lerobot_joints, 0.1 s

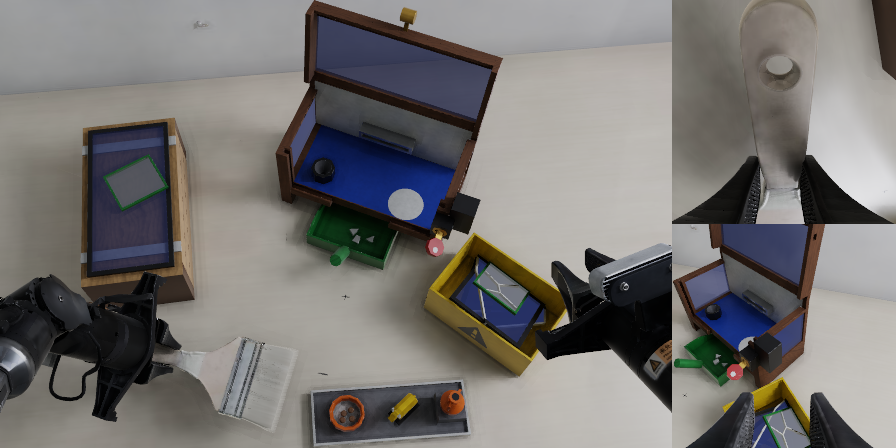R joints 15 45 -35 -1 25 1, 261 -236 273, 85 21 -48, 24 -97 -1, 30. L joints -3 99 -51 -31 47 -46, 290 202 74, 7 -36 -93, 88 -41 22, 23. Camera 4 33 950, 44 -6 -89, -13 -99 0
{"right_j1.pos": 14.9, "right_j2.pos": 45.0, "right_j3.pos": -35.0, "right_j4.pos": -0.7, "right_j5.pos": 25.2, "right_j6.pos": 1.2, "right_grip.pos": 30, "left_j1.pos": -2.6, "left_j2.pos": 98.9, "left_j3.pos": -50.8, "left_j4.pos": -30.5, "left_j5.pos": 46.9, "left_j6.pos": -46.4, "left_grip.pos": 23}

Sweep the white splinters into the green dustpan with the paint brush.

{"right_j1.pos": 14.9, "right_j2.pos": 45.0, "right_j3.pos": -35.0, "right_j4.pos": -0.7, "right_j5.pos": 25.2, "right_j6.pos": 1.2, "right_grip.pos": 31, "left_j1.pos": 0.2, "left_j2.pos": 103.7, "left_j3.pos": -48.9, "left_j4.pos": -32.2, "left_j5.pos": 50.5, "left_j6.pos": -49.5, "left_grip.pos": 0}
